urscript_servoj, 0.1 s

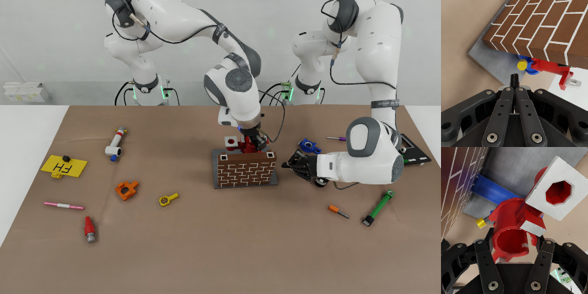R joints 24 25 19 -94 8 120 94, 471 83 125, -16 21 -97, -82 -57 1, 60. L joints 4 31 -15 -92 -35 94 41, 554 195 104, -45 -62 -64, -38 -52 77, 0. Camera 1058 -40 876, -60 1 -80, 0 100 1
servoj([0.4134, 0.4417, 0.3382, -1.6355, 0.1456, 2.0871, 1.6398]) # right
rq_move(80) # right
servoj([0.0738, 0.5438, -0.2696, -1.6100, -0.6023, 1.6381, 0.7172]) # left
rq_move(255) # left

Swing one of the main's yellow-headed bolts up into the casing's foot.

servoj([0.4102, 0.4318, 0.3400, -1.6519, 0.1514, 2.0939, 1.6342]) # right
rq_move(196) # right
